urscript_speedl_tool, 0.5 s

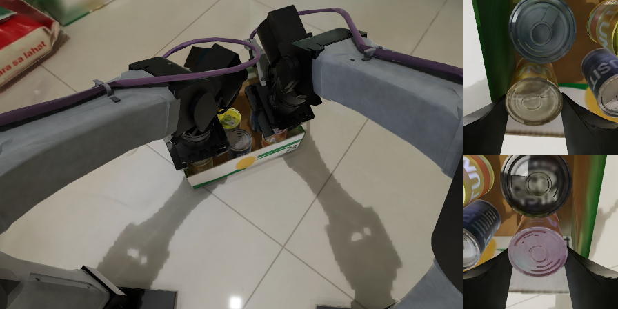R 75 496 303, -15 93 32, 92 1 38, 53. L -84 490 239, -18 93 33, 92 4 39, 53. Camera 577, -3 90 44, 100 4 0

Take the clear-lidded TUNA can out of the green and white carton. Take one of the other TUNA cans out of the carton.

speedl(in_tool([0.002, 0.000, -0.188, -0.07, 0.01, 0.13]), a=5) # right
rq_move(136) # right
speedl(in_tool([0.035, -0.062, -0.161, -0.09, 0.02, 0.20]), a=5) # left
rq_move(138) # left
